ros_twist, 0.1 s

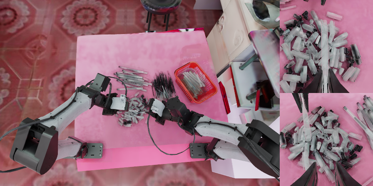R 188 -11 65, 30 77 -57, 94 -35 2, 26. L 192 120 67, -10 -60 -79, -99 13 2, 9. Camera 0 40 862, 33 -1 -94, 0 -100 1

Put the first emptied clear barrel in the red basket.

right_twist: {linear: {x: -0.003, y: 0.088, z: 0.005}, angular: {x: -0.01, y: 0.04, z: 0.28}}
right_gripper: {position: 0.026}
left_twist: {linear: {x: 0.000, y: 0.000, z: 0.000}, angular: {x: 0.00, y: 0.00, z: 0.00}}
left_gripper: {position: 0.000}
